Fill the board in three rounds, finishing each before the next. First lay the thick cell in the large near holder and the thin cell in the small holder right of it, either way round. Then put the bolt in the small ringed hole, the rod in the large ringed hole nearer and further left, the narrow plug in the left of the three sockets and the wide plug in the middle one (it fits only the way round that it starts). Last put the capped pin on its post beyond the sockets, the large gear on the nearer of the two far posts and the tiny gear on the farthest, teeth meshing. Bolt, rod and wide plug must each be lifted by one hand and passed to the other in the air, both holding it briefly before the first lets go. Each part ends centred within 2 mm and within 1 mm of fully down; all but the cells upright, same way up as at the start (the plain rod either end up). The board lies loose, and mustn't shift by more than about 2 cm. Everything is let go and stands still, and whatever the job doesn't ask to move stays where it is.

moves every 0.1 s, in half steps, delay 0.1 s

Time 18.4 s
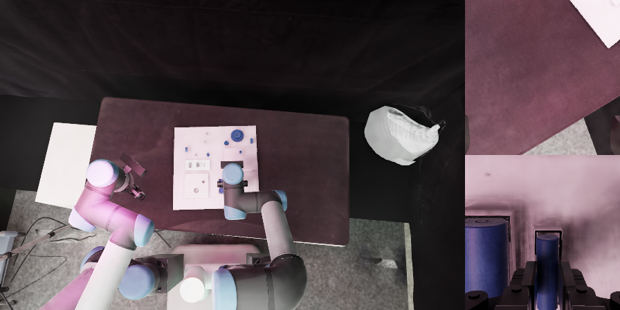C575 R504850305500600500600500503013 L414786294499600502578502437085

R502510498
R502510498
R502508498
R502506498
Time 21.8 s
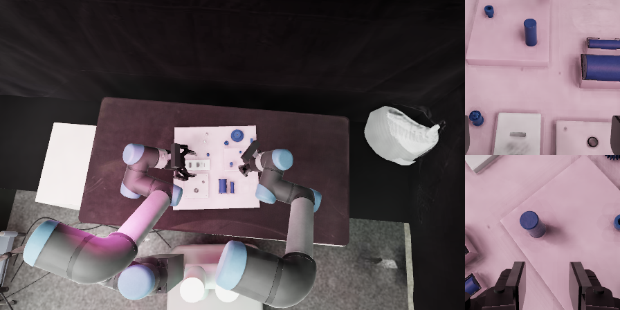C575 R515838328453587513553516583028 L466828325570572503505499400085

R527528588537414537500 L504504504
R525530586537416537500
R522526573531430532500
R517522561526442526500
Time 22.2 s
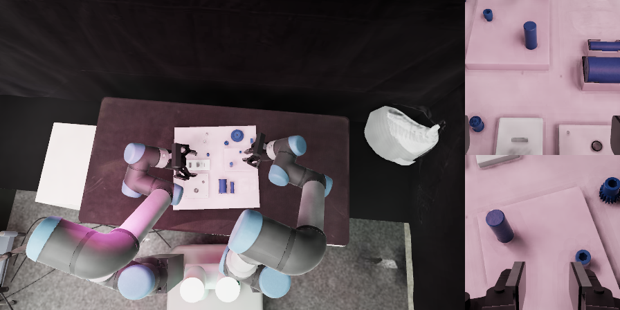C575 R519842339436577505518509598028 L467829325571571502503500400085

R511514541517462517500
R506508526511476511500
R503504516506488506500
R503502508502494504500
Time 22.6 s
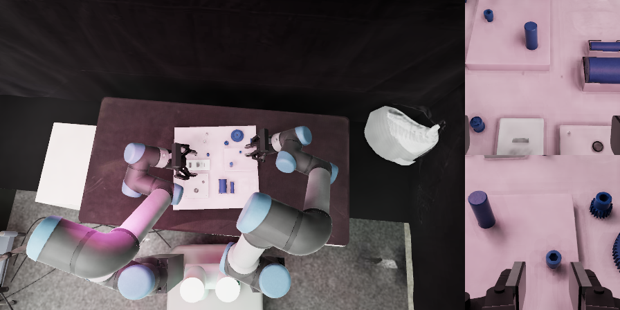C575 R520844344430571498498501600028 L467829325571571502503500400085

R502500506
hold
hold
hold
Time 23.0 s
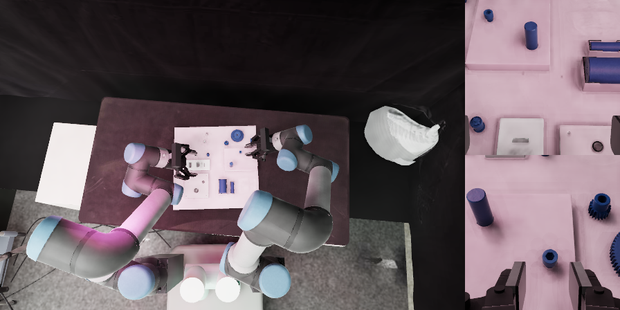C575 R520844345429570497497500600028 L467829325571571502503500400085

hold
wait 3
R494506498
R488512499
R478522500
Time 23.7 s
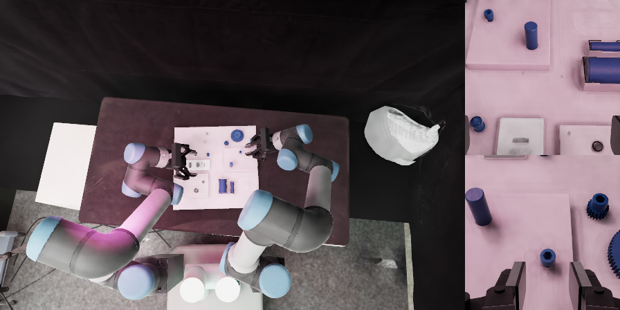C575 R520844345429570497497500600028 L467829325571571502503500400085

R468532499
R466532499
R466530497
R474524496
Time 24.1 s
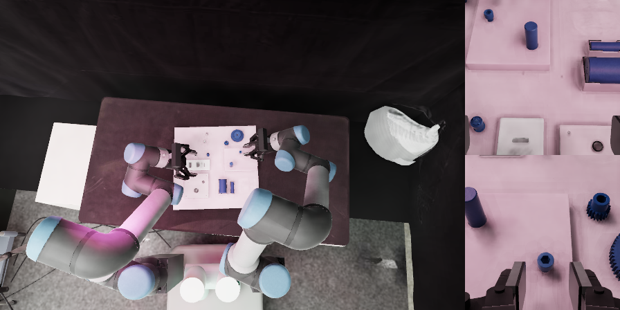C575 R518847346429570498497500600028 L467829325571571502503500400085

R480518496
R486512495
R490508497
R492504497
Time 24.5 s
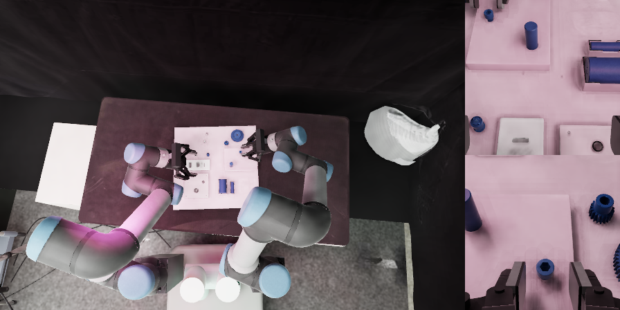C575 R516849346429570498497500600028 L467829325571571502503500400085

R494504496
R494502496
R496502496
hold
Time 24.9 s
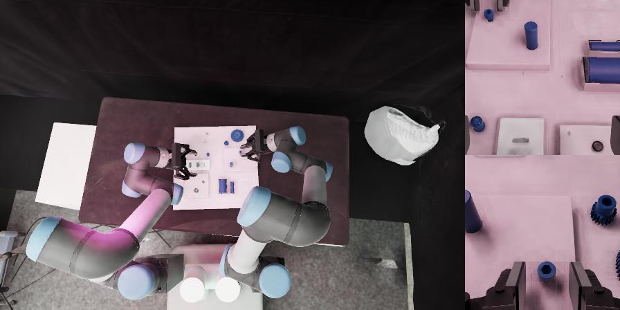C575 R515849345429570497497500600028 L467829325571571502503500400085

hold
hold
hold
hold
R502498502502500498472
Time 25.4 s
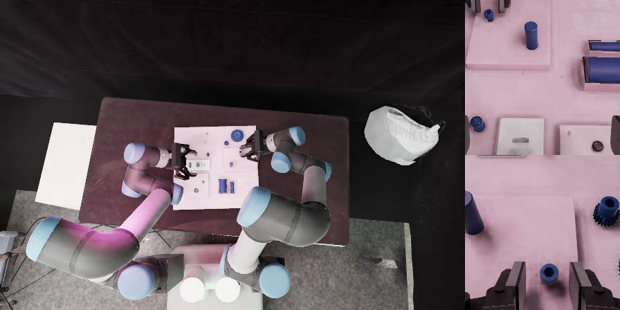C575 R515850345429570497497500600028 L467829325571571502503500400085

R502498502502500498472
R500498502500500500472
R500498502
R500498500500500500485
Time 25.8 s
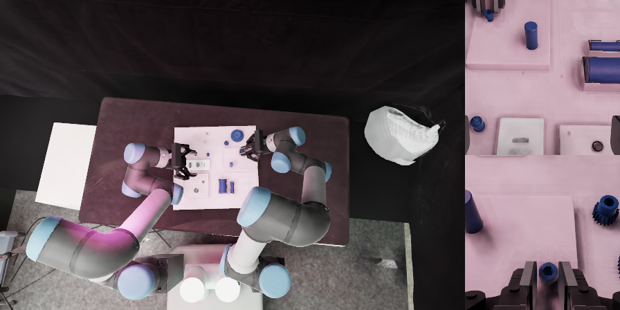C575 R515850345429570497497500600013 L467829325571571502503500400085

R500498500500500500489
R500498502500500500489
R500498502500500500489
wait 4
R500496500
R500492500
R500478500
R500464500
R496446496 L508506499500500500460
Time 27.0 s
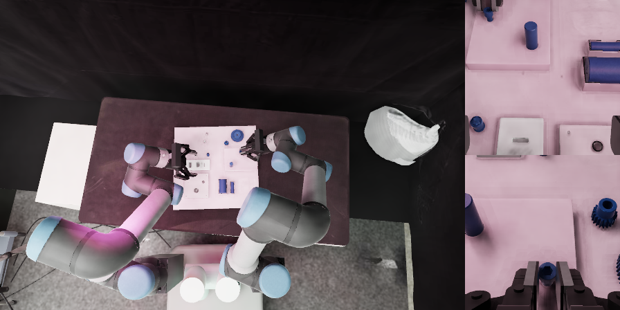C575 R515848345429570497497500600011 L467829325571571502503500400085

R492432495 L518512501500500500460
R468436478 L542530501500500500460
R443442462 L562546503
R411460439 L566548503500502500461
